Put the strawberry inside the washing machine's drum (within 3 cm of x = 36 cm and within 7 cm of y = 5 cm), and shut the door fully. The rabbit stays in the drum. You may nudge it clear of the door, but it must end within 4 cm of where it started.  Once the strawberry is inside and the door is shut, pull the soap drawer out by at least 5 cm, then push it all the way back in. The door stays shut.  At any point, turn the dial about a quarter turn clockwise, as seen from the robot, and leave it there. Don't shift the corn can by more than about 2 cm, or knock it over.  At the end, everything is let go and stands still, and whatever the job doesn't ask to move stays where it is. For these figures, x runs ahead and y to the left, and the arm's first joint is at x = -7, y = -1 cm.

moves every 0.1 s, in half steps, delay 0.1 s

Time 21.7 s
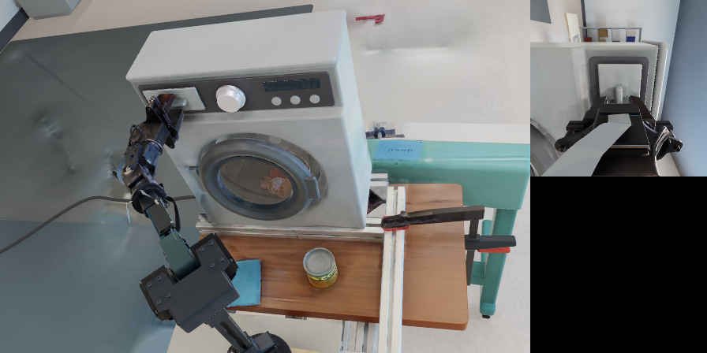C548 R431627409522502598500600498027

hold
hold
R498500499502498499474
R496502499502498499474
R498502499500500500487
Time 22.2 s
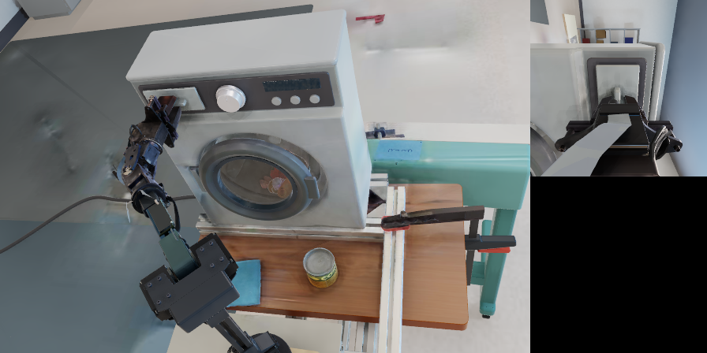C548 R430627409521500598500600500007

R500500500500500500494
R500502500498500499494
R500502500500500500494
R494500476
R491500456
R493500465
R493498465
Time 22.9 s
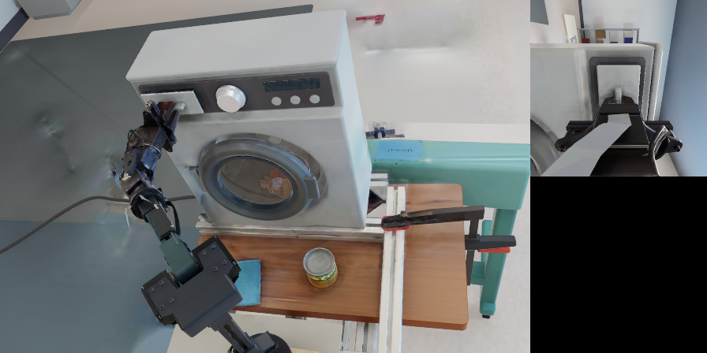C548 R429627405521500598500600500007

R491498463
R490500466
R493498473
R494498476
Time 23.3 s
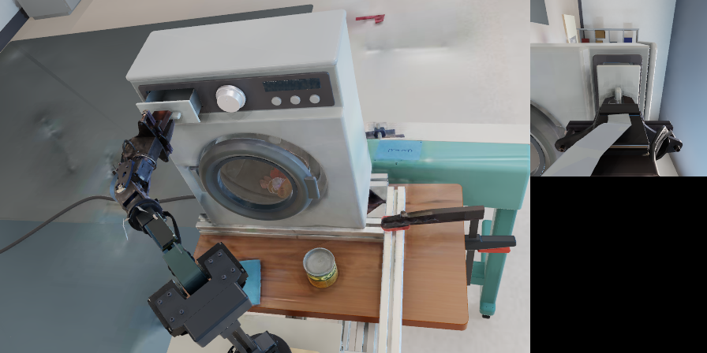C548 R428627400521500598500600500007

R494500476
R493500480
R493498480
R495498480
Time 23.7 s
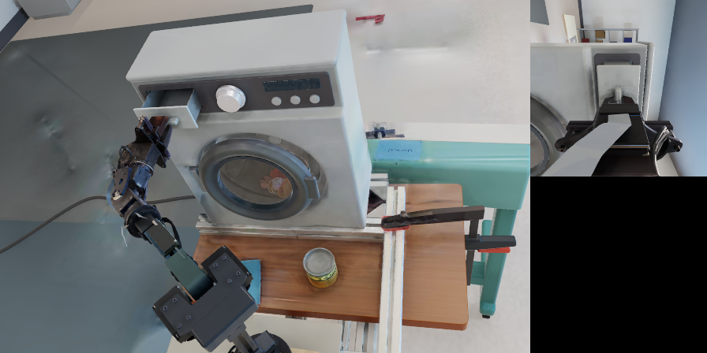C548 R428627397521499598500600500007

R493498480
R496500484
R497498489
R498498493
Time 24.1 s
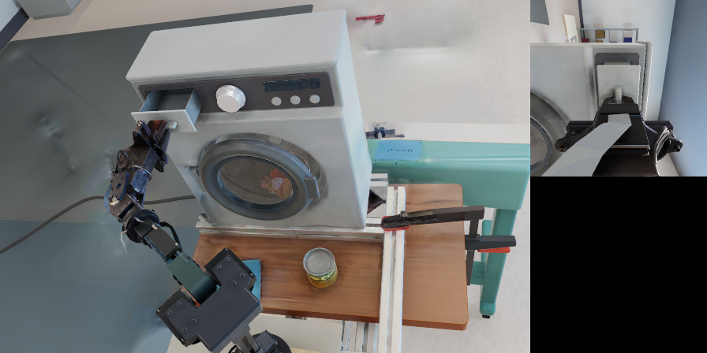C548 R427627395521500598500600500007

R498500493
R498500493
R498498493
R499498496
hold
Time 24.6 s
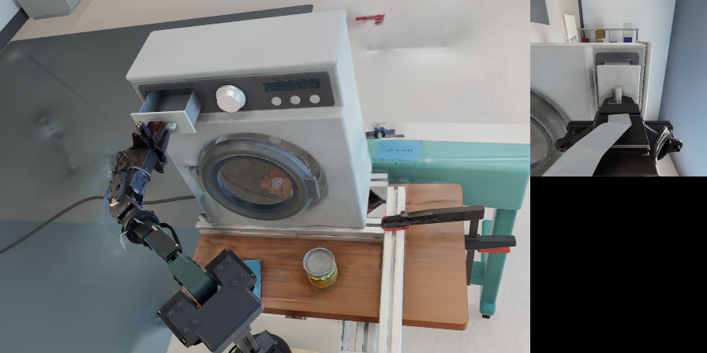C548 R427627395521500598500600500007

hold
R503500519
R506500539
R512500549
R512504549
R510504534
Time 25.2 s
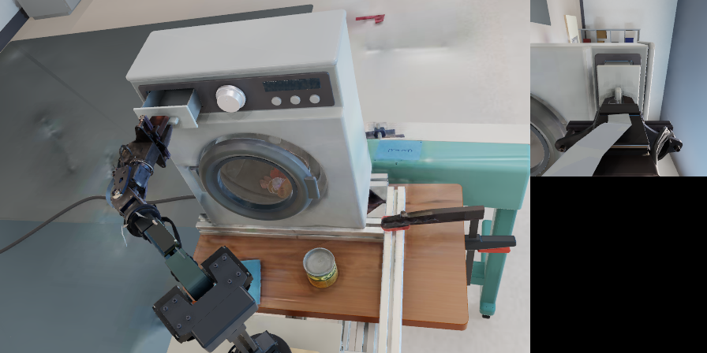C548 R428627400521501598500600499007

R508504531
R508502531
R509502529
R508504525
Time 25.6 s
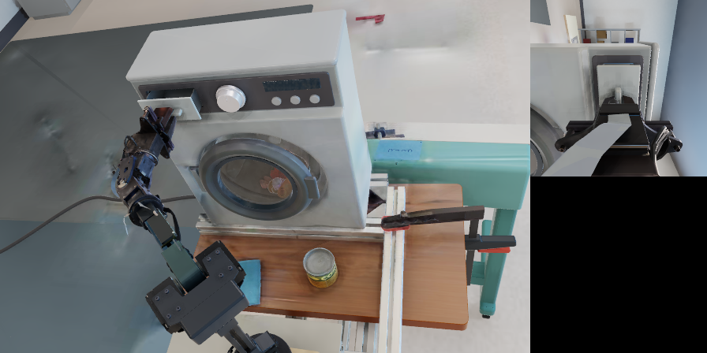C548 R429627403521501598500600499007

R506504524
R506502524
R507504520
R505504520
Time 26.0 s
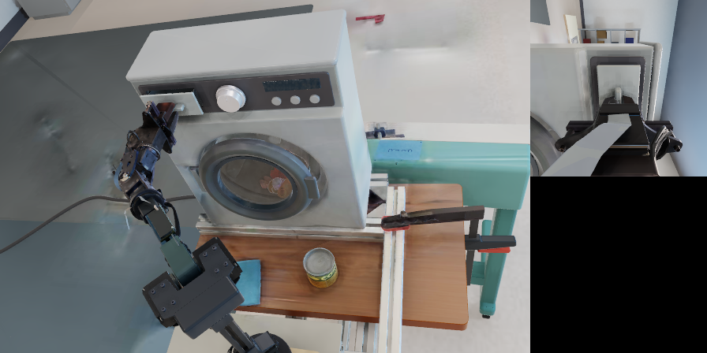C548 R430627406521501598500600499007

R507502522
R505502520
R505502514
R503502511
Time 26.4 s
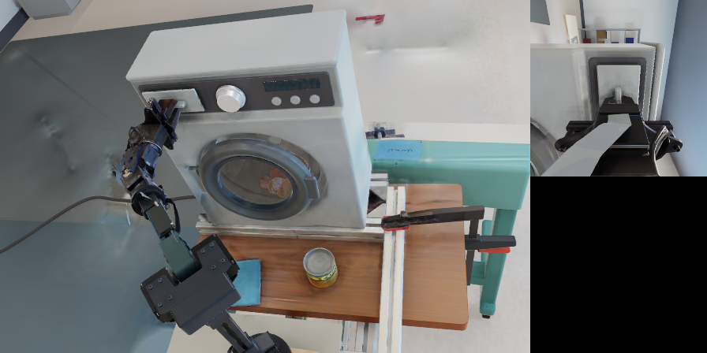C548 R430627408521501598500600499007

R504502509
R504502509
R504502509
R502502507
R501502504
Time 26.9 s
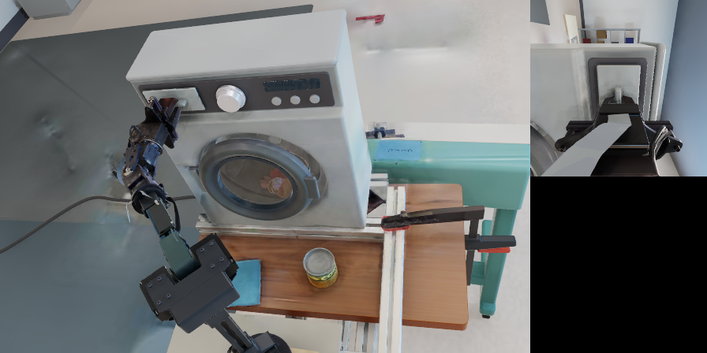C548 R430627409521501598500600499007

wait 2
R502500501500500500540
R500502500501500498540
R501500498500500500533
R503496497500502500513
